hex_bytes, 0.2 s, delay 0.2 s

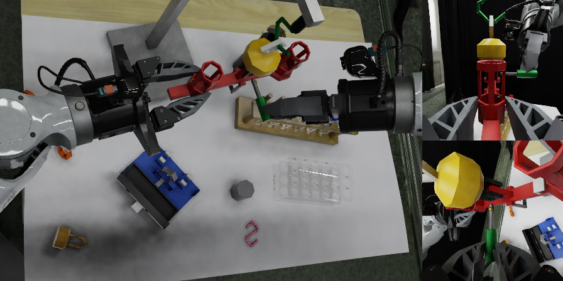R 327 601 221, -81 59 5, 58 78 22, 13. L 224 624 256, 93 0 36, 36 0 -93, 29. Camera 924, 35 90 26, 93 -37 0

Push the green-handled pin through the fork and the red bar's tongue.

80E7FD807800800800FFF80280C801800800800FE4
